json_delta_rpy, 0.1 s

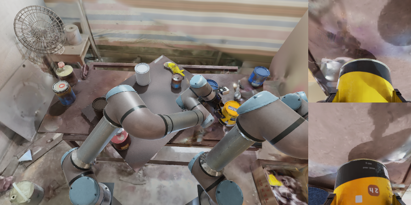R 454 -492 140, 12 71 -69, -98 17 1, 83. L 470 -399 135, -13 -67 -73, 99 -17 -2, 81. Camera -122 34 1061, 57 -1 -82, 2 -100 3

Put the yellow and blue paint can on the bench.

{"right": {"position": {"x": 0.0, "y": -2.4, "z": -3.7}, "grip": 0.83}, "left": {"position": {"x": 0.1, "y": -2.1, "z": -3.8}, "grip": 0.81}}
